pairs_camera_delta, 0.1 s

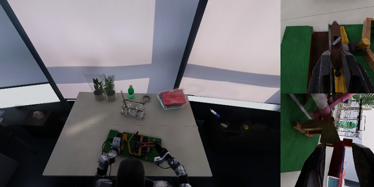R 118 387 979, -61 -40 69, -11 -82 -57, 33. L -152 360 996, 16 -24 96, 98 17 -12, 15. Camera 1073, 3 -69 -73

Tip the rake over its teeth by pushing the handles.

R: position x=-11 y=+0 z=+0 rotation rx=+0.2 ry=+0.0 rz=-0.5 grip=+1 | L: position x=-12 y=-8 z=-1 rotation rx=+1.0 ry=+0.2 rz=-1.4 grip=-15
